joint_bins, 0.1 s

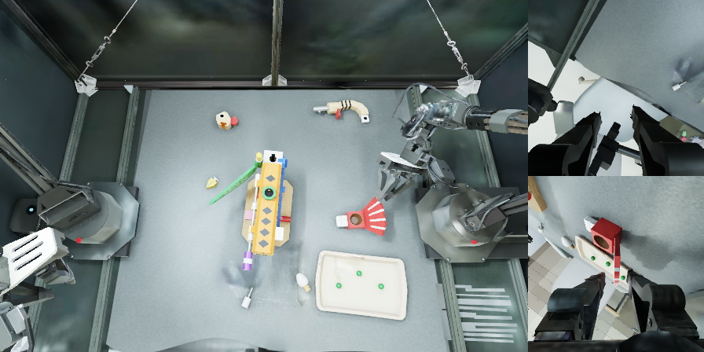R joints -60 1 51 43 79 168, 53 -266 83, -73 33 -60, 7 -84 -54, 23. L joints -56 -39 19 1 92 -2, -158 356 315, -25 -18 -95, 57 -82 0, 27. Camera -146 29 828, 32 1 -95, 1 -100 0

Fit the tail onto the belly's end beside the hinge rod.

132 130 131 132 123 127 102 128 128 128 128 128 128 119
